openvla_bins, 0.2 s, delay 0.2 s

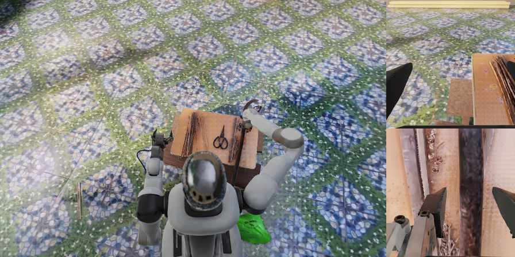R 370 20 1629, 6 33 94, 96 23 -14, 50. L -191 9 1456, 10 -72 69, 99 9 -6, 98. Camera 1479, -2 -49 -87

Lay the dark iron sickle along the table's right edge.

128 130 132 128 128 128 130 128 128 128 128 128 128 255
